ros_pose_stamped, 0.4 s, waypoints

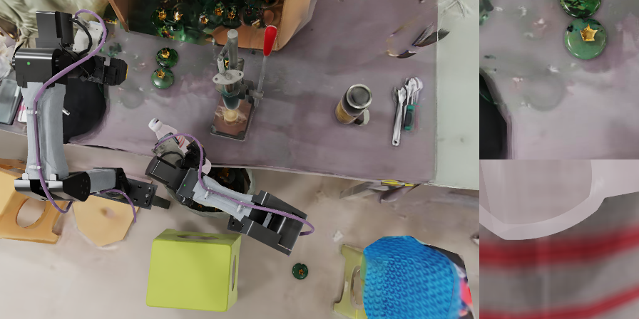R 154 52 537, 63 29 -72, 68 -66 33, 58. L 282 270 746, 45 -2 -89, -3 -100 1, 93. Camera -29 -164 1573, 19 5 -98, 24 -97 0
right_pose: {position: {x: 0.1543, y: 0.0524, z: 0.5371}, orientation: {x: 0.830, y: 0.414, z: 0.372, w: 0.012}}
right_gripper: {position: 0.0583}
left_pose: {position: {x: 0.2816, y: 0.2704, z: 0.7459}, orientation: {x: 0.972, y: -0.012, z: 0.234, w: 0.009}}
left_gripper: {position: 0.0930}

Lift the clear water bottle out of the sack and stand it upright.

right_pose: {position: {x: 0.1895, y: 0.0816, z: 0.5911}, orientation: {x: 0.813, y: 0.312, z: 0.491, w: -0.014}}
right_gripper: {position: 0.0174}
left_pose: {position: {x: 0.2815, y: 0.2703, z: 0.7461}, orientation: {x: 0.972, y: -0.012, z: 0.234, w: 0.009}}
